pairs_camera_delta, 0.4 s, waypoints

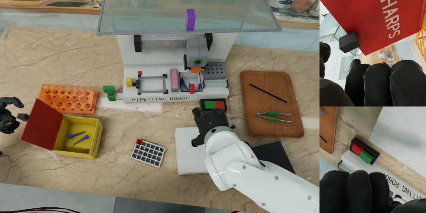R 155 72 697, 1 39 92, -12 91 -39, 83, tips -61 -90 185, -46 -204 205, -24 -119 108, -11 -113 98, 0 -120 88. L -409 24 604, 94 -5 -33, 16 -80 58, 39, tips -49 128 201, -38 170 196, -32 128 106, -16 126 95, -5 130 83. Camera 777, 1 -41 -91

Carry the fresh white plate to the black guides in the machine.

R: position x=-50 y=+22 z=+0 rotation rx=-0.3 ry=-0.7 rz=+0.0 grip=+8 thumb thumb_x=-3 thumb_y=+2 thumb_z=-1 index index_x=-4 index_y=-4 index_z=-2 ring ring_x=+0 ring_y=+0 ring_z=+0 little little_x=+0 little_y=+0 little_z=+0 | L: position x=+0 y=-1 z=-1 rotation rx=+0.1 ry=-0.3 rz=+0.3 grip=+2 thumb thumb_x=+1 thumb_y=+0 thumb_z=+0 index index_x=+1 index_y=-1 index_z=+0
